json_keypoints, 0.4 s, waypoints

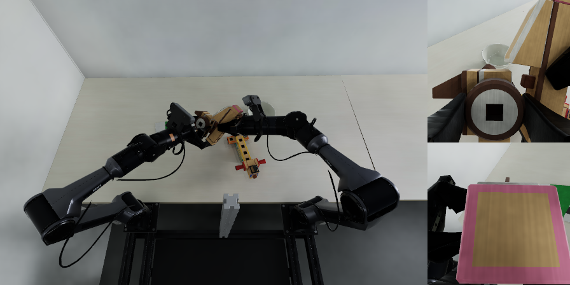R 241 -9 297, 23 88 -41, 57 -47 -67, 31. L 251 67 295, 63 -62 -47, -69 -72 0, 51. Camera -170 16 934, 48 1 -88, 2 -100 0
{"right": {"points": [213.6, -114.6, 346.5, 226.7, 3.1, 314.3, 256.2, -20.8, 279.8]}, "left": {"points": [174.5, 141.3, 351.2, 225.9, 41.8, 295.3, 275.5, 93.2, 295.0]}}

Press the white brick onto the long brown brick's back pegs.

{"right": {"points": [213.5, -114.5, 346.5, 235.3, -4.0, 303.9, 246.8, -13.3, 290.4]}, "left": {"points": [165.8, 131.4, 350.0, 234.1, 49.3, 293.3, 254.5, 71.3, 294.1]}}
